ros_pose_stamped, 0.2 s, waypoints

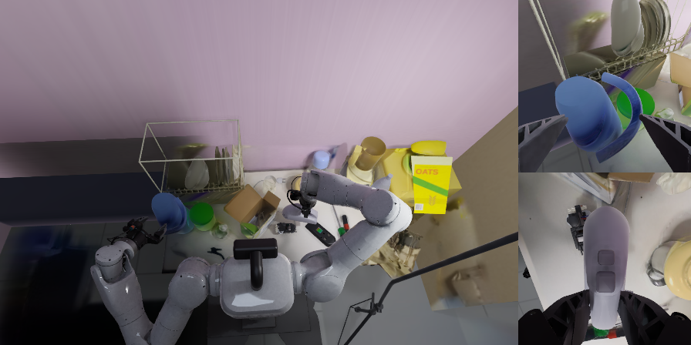R 334 -237 200, 0 0 -100, 97 -24 0, 27. L 257 405 302, 76 -29 -58, -38 -92 -3, 79. Camera -144 -5 1381, 50 -2 -87, -4 -100 0
right_pose: {position: {x: 0.3341, y: -0.2373, z: 0.1997}, orientation: {x: 0.786, y: 0.618, z: -0.003, w: 0.001}}
right_gripper: {position: 0.0269}
left_pose: {position: {x: 0.2572, y: 0.4053, z: 0.3017}, orientation: {x: 0.870, y: -0.180, z: 0.452, w: 0.075}}
left_gripper: {position: 0.0788}

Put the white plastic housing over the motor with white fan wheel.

right_pose: {position: {x: 0.3127, y: -0.2278, z: 0.2046}, orientation: {x: 0.747, y: 0.665, z: -0.002, w: 0.001}}
right_gripper: {position: 0.0000}
